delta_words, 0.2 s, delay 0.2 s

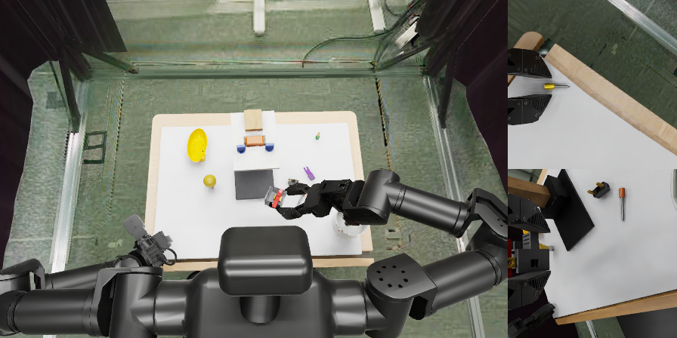R 101 1155 305, -62 76 18, -41 -12 -90, 59. L -306 1318 192, -11 98 14, 81 0 59, 25. Camera 1334, 1 94 34, 100 -1 0

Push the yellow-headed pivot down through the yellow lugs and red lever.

R right 0 close 13 L right 0 close 25
